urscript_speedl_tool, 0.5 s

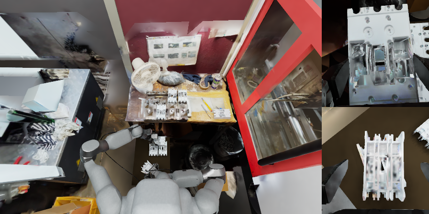R -123 1331 171, -35 87 34, 67 -1 74, 96. L -56 1354 407, 50 87 -1, -1 0 -100, 74. Camera 1229, -2 87 49, 100 2 0

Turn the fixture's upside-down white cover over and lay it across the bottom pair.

speedl(in_tool([-0.003, 0.005, 0.025, 0.01, 0.01, 0.00]), a=5) # right
rq_move(8) # right
speedl(in_tool([-0.011, -0.002, 0.019, 0.00, 0.00, 0.00]), a=5) # left
rq_move(170) # left
